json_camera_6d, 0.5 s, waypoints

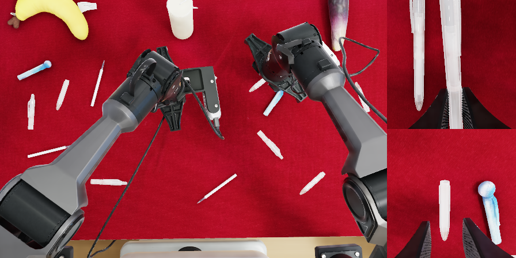R 163 -116 805, 0 7 100, 65 76 -5, 26. L -42 -75 790, 6 3 100, 17 99 -4, 10. Camera 853, -1 -5 -100
{"right": {"position": [0.163, -0.116, 0.805], "rotation": [0.761, -0.647, 0.042, 0.649, 0.759, -0.055], "gripper": 0.026}, "left": {"position": [-0.042, -0.075, 0.790], "rotation": [0.984, -0.168, -0.056, 0.166, 0.985, -0.042], "gripper": 0.010}}

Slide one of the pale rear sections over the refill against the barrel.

{"right": {"position": [0.168, -0.121, 0.813], "rotation": [0.778, -0.626, 0.041, 0.628, 0.777, -0.054], "gripper": 0.026}, "left": {"position": [-0.041, -0.090, 0.807], "rotation": [0.997, -0.081, 0.003, 0.081, 0.996, 0.030], "gripper": 0.000}}
